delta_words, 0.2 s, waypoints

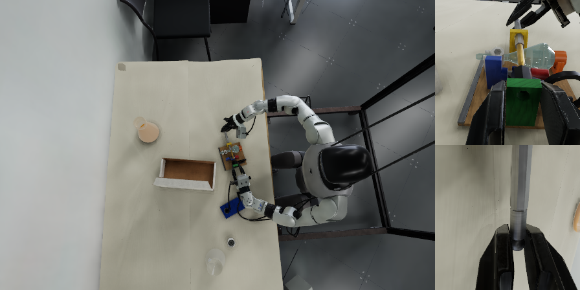R 28 1111 361, -70 63 -33, -61 -77 -18, 10. L 85 1105 184, -28 10 96, 96 -1 28, 24. Camera 1143, 0 97 25, 100 0 0

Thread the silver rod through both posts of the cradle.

R right 1 down 1 near 1 tipaway 0 close 10 L tipaway 0 close 12
